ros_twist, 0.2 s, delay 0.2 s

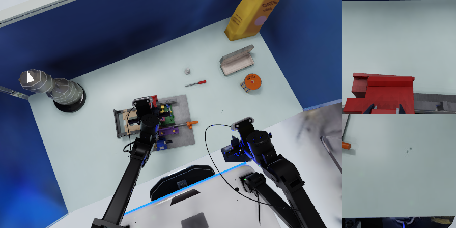R 222 -282 196, 48 -1 -88, -1 -100 0, 35. L 470 -13 133, 75 -26 -61, -20 -97 16, 20. Camera 284 -35 968, 14 -6 -99, -37 -93 0

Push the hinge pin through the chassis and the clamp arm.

right_twist: {linear: {x: 0.000, y: 0.000, z: 0.000}, angular: {x: 0.00, y: 0.00, z: 0.00}}
right_gripper: {position: 0.035}
left_twist: {linear: {x: 0.004, y: 0.015, z: -0.011}, angular: {x: 0.01, y: 0.00, z: 0.00}}
left_gripper: {position: 0.000}
